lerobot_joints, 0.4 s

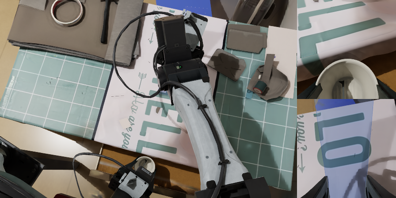R joints 43 138 113 -31 16 29, 465 67 72, 58 18 -79, 19 -98 -8, 42. L joints -87 127 53 -6 -63 -79, 168 -8 -24, 89 -2 -45, -3 -100 -1, 51. Camera 163 -23 767, 20 12 -97, 52 -85 0
{"right_j1.pos": 43.4, "right_j2.pos": 137.7, "right_j3.pos": 113.3, "right_j4.pos": -31.2, "right_j5.pos": 16.0, "right_j6.pos": 29.2, "right_grip.pos": 42, "left_j1.pos": -86.9, "left_j2.pos": 127.1, "left_j3.pos": 52.7, "left_j4.pos": -6.4, "left_j5.pos": -62.7, "left_j6.pos": -79.2, "left_grip.pos": 52}

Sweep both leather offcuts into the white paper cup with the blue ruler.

{"right_j1.pos": 44.5, "right_j2.pos": 137.5, "right_j3.pos": 108.7, "right_j4.pos": -28.4, "right_j5.pos": 17.0, "right_j6.pos": 30.5, "right_grip.pos": 31, "left_j1.pos": -86.0, "left_j2.pos": 127.1, "left_j3.pos": 52.3, "left_j4.pos": -3.5, "left_j5.pos": -62.2, "left_j6.pos": -76.6, "left_grip.pos": 51}
